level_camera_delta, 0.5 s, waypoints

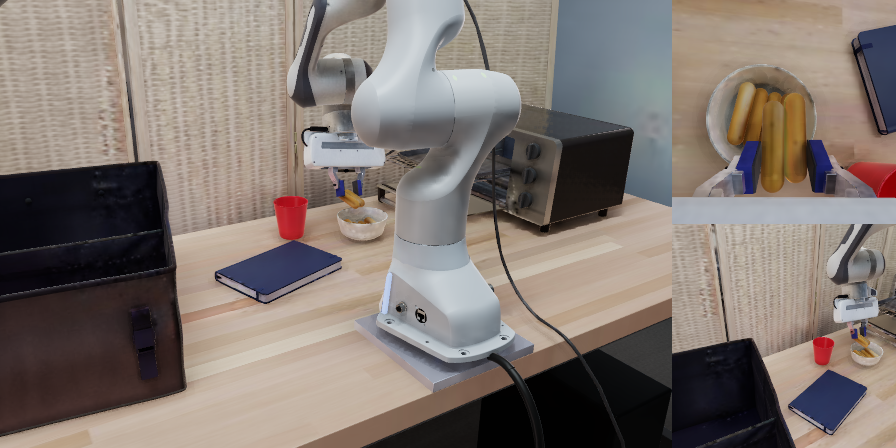R 29 449 1364, 10 90 -42, -84 -15 -53, 35. Camera 549, 0 36 93, 100 0 0

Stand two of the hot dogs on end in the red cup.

R461451485515447552494
